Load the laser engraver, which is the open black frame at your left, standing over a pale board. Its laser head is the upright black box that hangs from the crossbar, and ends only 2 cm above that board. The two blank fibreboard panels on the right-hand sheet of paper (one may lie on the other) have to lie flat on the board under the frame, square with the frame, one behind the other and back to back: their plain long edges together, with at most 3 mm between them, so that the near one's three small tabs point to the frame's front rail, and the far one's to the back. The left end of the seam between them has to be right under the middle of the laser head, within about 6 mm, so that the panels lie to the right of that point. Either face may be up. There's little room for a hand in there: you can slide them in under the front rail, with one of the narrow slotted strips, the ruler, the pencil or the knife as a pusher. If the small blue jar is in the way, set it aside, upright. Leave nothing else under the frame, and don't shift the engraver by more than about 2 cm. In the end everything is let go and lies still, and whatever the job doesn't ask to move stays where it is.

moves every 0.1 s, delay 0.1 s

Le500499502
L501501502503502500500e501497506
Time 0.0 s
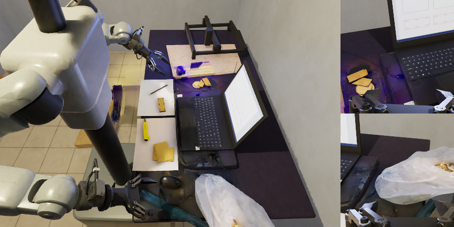C552 R495678302581555519523500403090e343614293 L500681468579556476472499404089e354638473

L502501505506504500500e503495514
L504502507509506500500e505492521
L505503510512509499500e508488527
L507502511515511499500e511485532
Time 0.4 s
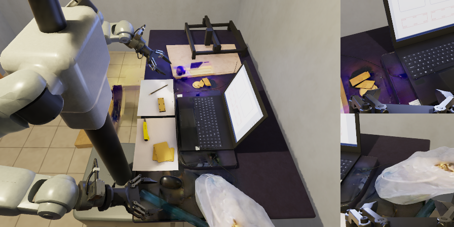C552 R495678302581555519523500403090e343614293 L502681470578558476463511408089e356635480

L509503511517513499500e514482537
L512501509518515498500e519479541
L514502508520517498500e524476544
L516501506522520498500e530473546
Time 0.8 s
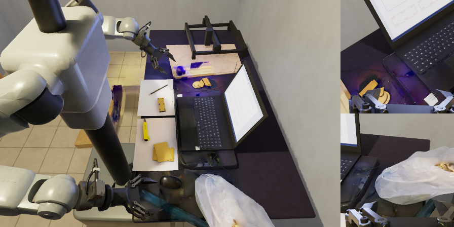C552 R495678302581555519523500403090e343614293 L507681474574563476446535424089e364627496

L518500501522523498500e536471546
L520500496523525497500e542469544
L521501491523527497500e548467542
L522503484523530497500e555466539
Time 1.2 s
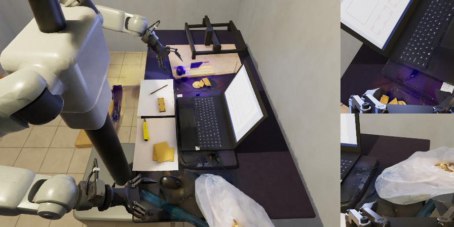C552 R495678302581555519523500403090e343614293 L516680471568568472427557463089e380615513

L522505478523532497500e562465534
L519507471522534497500e567466528
L517509465522535497500e571467521
L514512460521537497500e576470514
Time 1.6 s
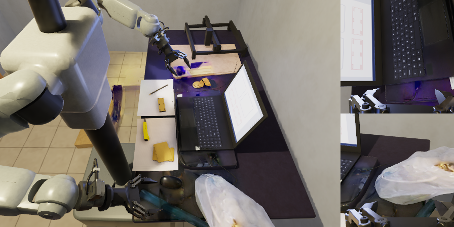C552 R495678302581555519523500403090e343614293 L524682458556575465426564520089e407601525

L510515454520539497500e579472505
L506518452520539497500e580476497
L500521448519539497500e582480489
L495522447518540498500e580483480
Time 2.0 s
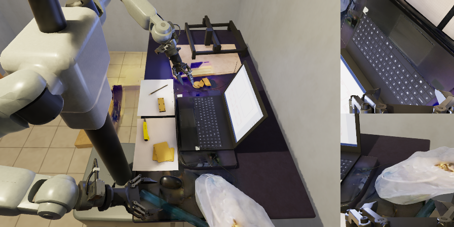C552 R495678302581555519523500403090e343614293 L526689437539584461457554572089e438591525

L490524446516540498500e578488473
L488524446515539497500e575492465
L484525446514539497500e571496459
L480525446514538497500e566500453
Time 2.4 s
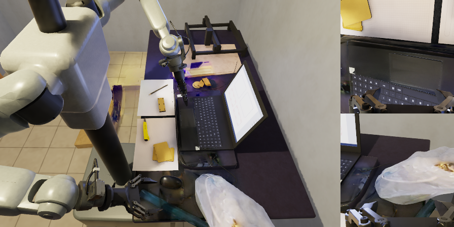C552 R495678302581555519523500403090e343614293 L520699414520591464508535593089e468587512

L479523448512537497500e559504450
L476522449511535496500e552506447
L476520452509533496500e545508446
L473518453508532496500e538509446
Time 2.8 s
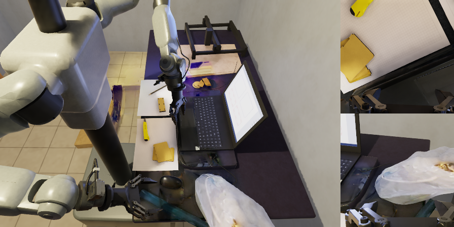C552 R495678302581555519523500403090e343614293 L509708393508596473556518581089e490589492

L475516456507529495500e532510447
L474514458506527495500e526511448
L475512462505524496500e521511452
L478510465504521496500e516510456
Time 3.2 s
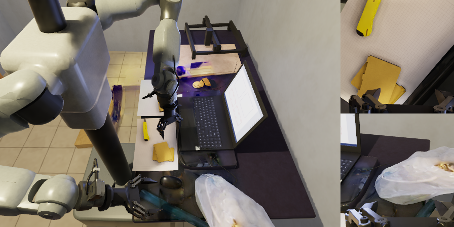C552 R495678302581555519523500403090e343614293 L498714377505598479584507554089e502592472

L480507469503518496500e512509461
L482505474502515496500e508508468
L486504479501512497500e506506474
L490503485501509498500e504505481
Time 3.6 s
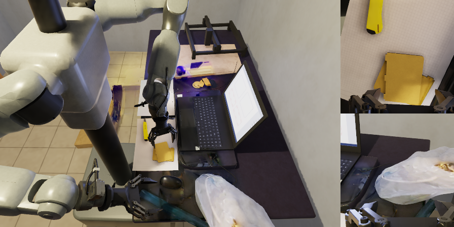C552 R495678302581555519523500403090e343614293 L490716367506598481594501534089e506595459

L495502491501505499500e502503489
L498501496e501502495
hold
hold
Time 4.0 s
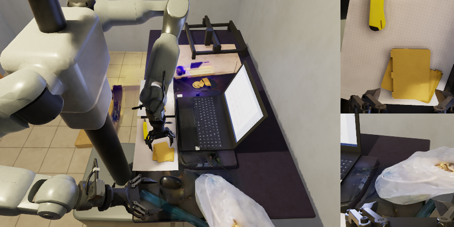C552 R495678302581555519523500403090e343614293 L489717365506598481595500530089e507596455

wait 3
L500508501
L501514503
L500516505e501499492
L501513504e502496491
L502510504
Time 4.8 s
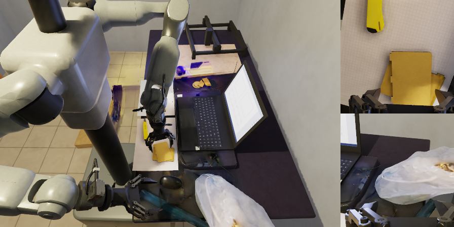C552 R495678302581555519523500403090e343614293 L489722365506598481595500530089e507597454

L503508503
L501507502
L501506502
L500507503
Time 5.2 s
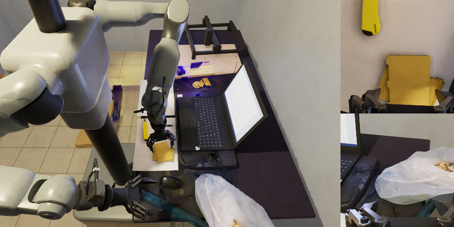C552 R495678302581555519523500403090e343614293 L490725366506598481595500530089e507598452

L500507502
L500506502e501499496
L501503501e501498496
L501501502
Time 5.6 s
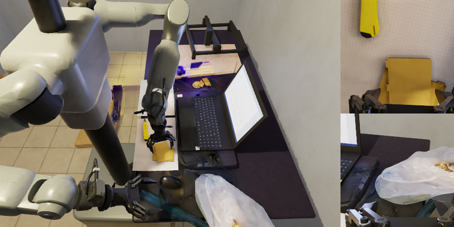C552 R495678302581555519523500403090e343614293 L490727367506598481596500530089e507598452

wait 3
L500502501
L500504500
L500505500
L500504500
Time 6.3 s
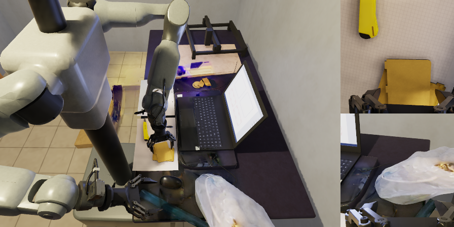C552 R495678302581555519523500403090e343614293 L490728367506598481595500530089e507599451

L500504500
L500503500
L499503500
L499503500
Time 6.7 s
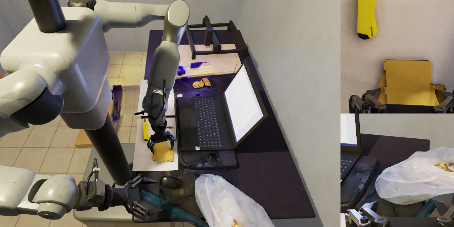C552 R495678302581555519523500403090e343614293 L490729367506598481595500530089e507599451

L499504500
L500500500
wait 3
L500498500
L500495500
L500496500500500500470
L499498500500500500470
L500499501500500500478
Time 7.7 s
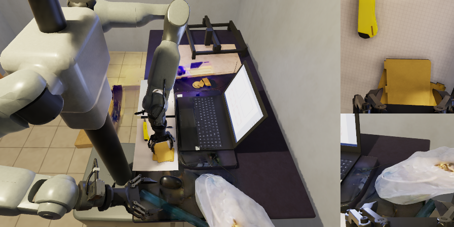C552 R495678302581555519523500403090e343614293 L490728367506598481595500530071e507598452

L500500501500500500489
L500500501500500500489
L500500501500500500489
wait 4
L501481506
L501462513
L504467521499492499490
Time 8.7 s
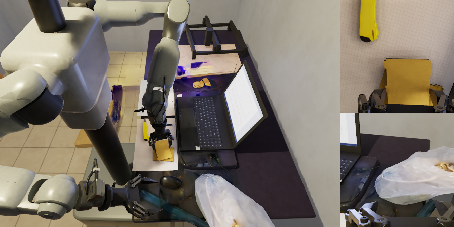C552 R495678302581555519523500403090e343614293 L490721370506598482595500530071e506595456

L503483530499486500490
L500494528500488501490
L502495528500488500490
L503496531500486500490
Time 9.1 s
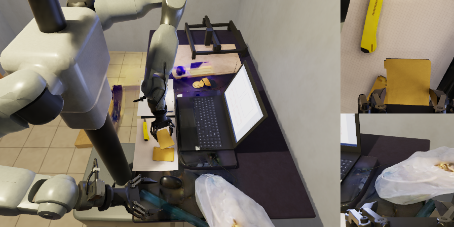C552 R495678302581555519523500403090e343614293 L492716381510598482588500547071e503590468

L502497533500487500490
L503497531500487500490
L503497534500485501490e487494528
L503497531500486500490
